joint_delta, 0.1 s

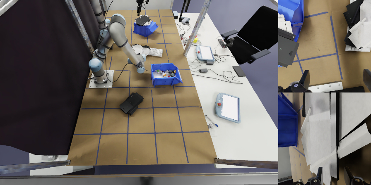R joints 91 -53 115 18 29 191, 357 0 37, 7 88 -47, -4 -47 -88, 38. L joints -88 -84 -91 -100 92 12, 431 261 369, -9 3 -100, -17 -99 -2, 87. Camera 421 -1131 1018, 0 49 -87, 100 -1 -1

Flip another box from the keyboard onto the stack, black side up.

R508501496489501517477
